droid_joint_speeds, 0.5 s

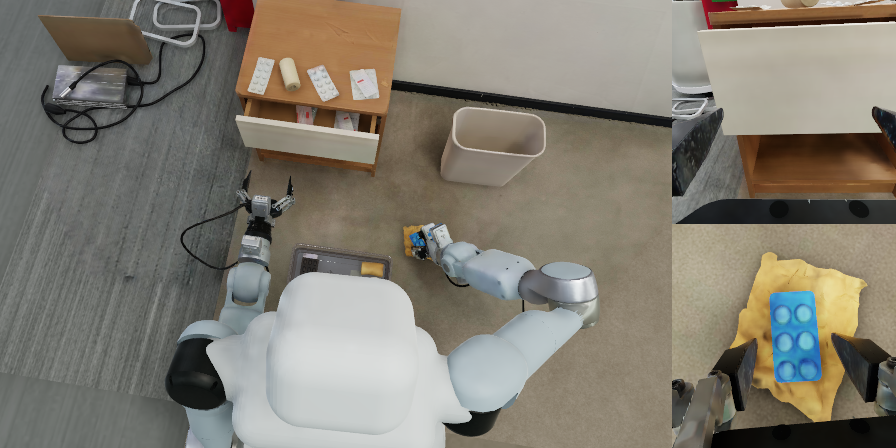R joints -10 46 -85 73 81 -7 9, 443 -236 21, 37 23 -90, 52 -86 0, 57. L joints 90 -87 -31 -115 -1 1 1, 487 214 385, 100 -3 -8, -3 -100 -3, 101. Camera -5 9 1549, 30 2 -95, 10 -100 1

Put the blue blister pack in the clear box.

[-0.02, 0.04, 0.00, -0.06, 0.00, 0.02, -0.03, 0.68, 0.00, 0.00, 0.00, 0.00, 0.00, 0.00, 0.00, 0.00]
